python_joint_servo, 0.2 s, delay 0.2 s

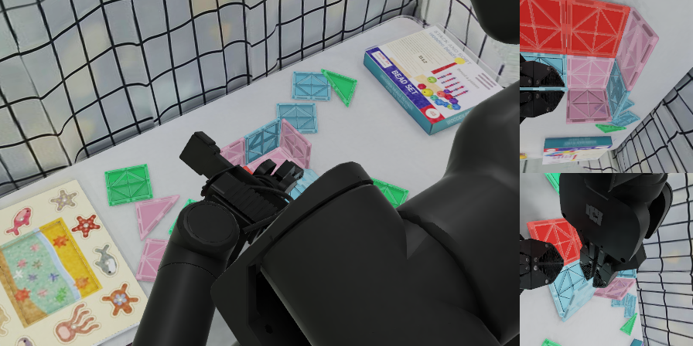R joints -4 -7 66 -85 -30 -8 -78, 365 -7 21, 85 -26 -46, -29 -96 0, 0. L joints -20 32 -49 -98 105 25 26, 422 -42 48, 41 -68 -61, 4 -66 75, 6. Camera -108 381 872, 53 -36 -77, -56 -83 0
right.servo_j([-0.078, -0.128, 1.149, -1.483, -0.532, -0.140, -1.358])
right.gripper.move(0.000)
left.servo_j([-0.342, 0.563, -0.850, -1.702, 1.826, 0.429, 0.458])
left.gripper.move(0.006)

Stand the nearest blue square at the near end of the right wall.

right.servo_j([-0.073, -0.128, 1.149, -1.482, -0.540, -0.131, -1.357])
left.servo_j([-0.427, 0.474, -0.901, -1.772, 1.831, 0.432, 0.857])
left.gripper.move(0.000)
